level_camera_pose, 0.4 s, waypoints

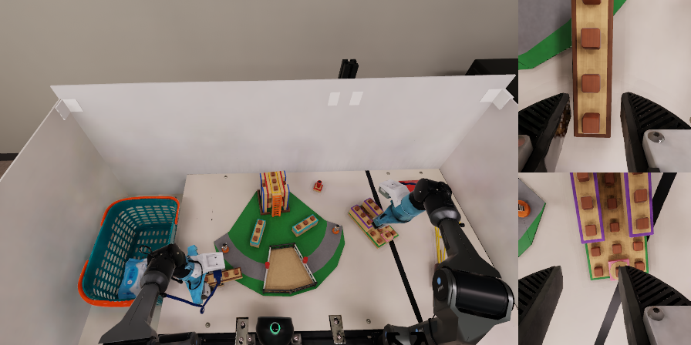R 396 782 417, -8 98 19, 93 0 37, 49. L -169 860 259, 27 96 7, 24 1 -97, 43. Camera 905, -1 78 63, 100 1 0
R599696354492598519593500537049 L458715315527596507524501403043

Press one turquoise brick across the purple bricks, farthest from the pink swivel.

R557692356508597524598489514049 L433688322500591540549535420043
